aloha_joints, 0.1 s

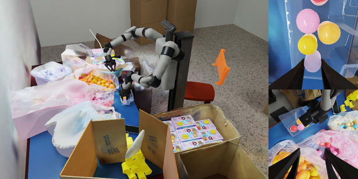R joints -33 71 -38 -93 10 -55 -69, 390 -220 249, -10 68 -73, 67 59 46, 47. L joints -39 17 -80 -99 -15 66 -49, 348 -37 48, 2 -5 -100, -99 12 -2, 32. Camera 856 1552 1296, -29 -77 -56, -94 35 0
[-0.686, 0.293, -1.388, -1.719, -0.258, 1.158, -0.862, 0.35, -0.582, 1.240, -0.656, -1.624, 0.181, -0.957, -1.208, 0.52]

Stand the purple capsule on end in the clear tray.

[-0.680, 0.293, -1.390, -1.711, -0.265, 1.145, -0.853, 0.29, -0.582, 1.240, -0.656, -1.624, 0.181, -0.957, -1.208, 0.53]
